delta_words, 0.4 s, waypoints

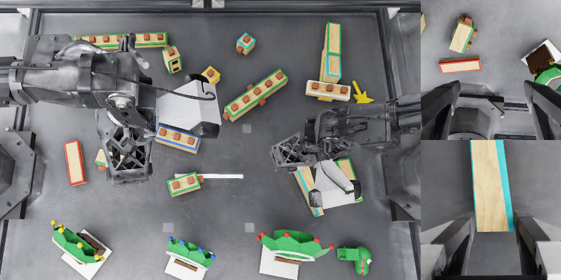R 193 777 186, 0 100 -2, -97 0 -24, 31. L -124 557 152, -18 98 -8, 16 -5 -99, 56. Camera 806, 0 96 29, 100 0 0

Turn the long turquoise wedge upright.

R right 5 up 31 tipaway 0 close 31 L right 0 open 1
